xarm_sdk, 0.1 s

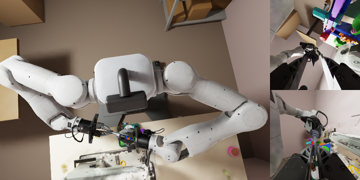R 185 -112 231, 34 94 -2, 94 -34 -7, 8. L 202 -69 256, -28 -88 -38, 86 -5 -51, 39. Camera 113 18 1047, -16 2 -99, 14 99 0
right.set_servo_cartesian([185.2, -112.2, 231.3, -105.3, -86.0, -4.8])
right.set_gripper_position(78)
left.set_servo_cartesian([202.5, -69.3, 255.8, -126.7, 50.4, 132.4])
left.set_gripper_position(406)

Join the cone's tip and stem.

right.set_servo_cartesian([185.3, -112.2, 231.5, -104.4, -86.0, -5.6])
right.set_gripper_position(0)
left.set_servo_cartesian([203.9, -68.8, 256.1, -126.8, 50.5, 132.5])
left.set_gripper_position(362)
